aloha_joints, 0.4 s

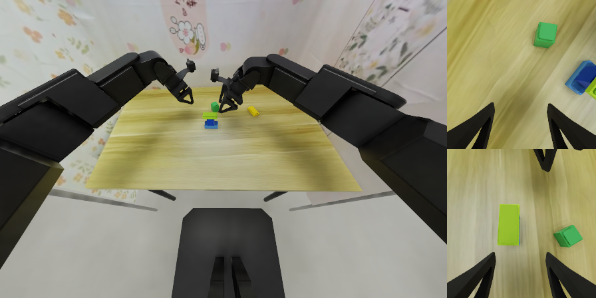R joints -66 14 68 -57 -61 52 53, 636 34 108, 0 59 -80, 100 0 0, 57. L joints 63 -32 -62 63 65 -29 -67, 695 184 101, 23 -33 -92, -80 -59 1, 61. Torso joints 100. Base. Camera 220 24 466, 50 0 -86, 0 -100 0
[1.105, -0.567, -1.083, 1.097, 1.138, -0.504, -1.173, 0.61, -1.147, 0.241, 1.179, -0.995, -1.072, 0.901, 0.930, 0.57, 0.100, 0.000, 0.000, 0.000]

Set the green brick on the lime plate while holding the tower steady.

[1.142, -0.450, -1.118, 1.013, 1.128, -0.526, -1.201, 0.62, -1.130, 0.280, 1.126, -0.901, -0.992, 1.041, 0.728, 0.58, 0.100, 0.000, 0.000, -0.002]
